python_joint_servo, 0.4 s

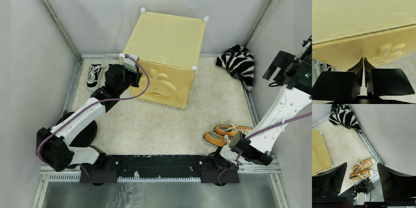R joints -37 80 122 -84 -2 -2, 224 -466 417, 62 -43 -66, -57 -82 0, 85. L joints -32 75 61 0 -2 -1, 368 84 293, 85 -48 -23, -49 -87 0, 0. Camera -172 -5 945, 49 2 -87, 0 -100 -2
right.servo_j([-0.650, 1.399, 2.136, -1.458, -0.030, -0.035])
right.gripper.move(0.085)
left.servo_j([-0.563, 1.300, 1.066, -0.003, -0.032, -0.010])
left.gripper.move(0.000)

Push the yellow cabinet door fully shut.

right.servo_j([-0.650, 1.399, 2.136, -1.458, -0.033, -0.039])
right.gripper.move(0.086)
left.servo_j([-0.562, 1.299, 1.066, 0.027, -0.042, -0.007])
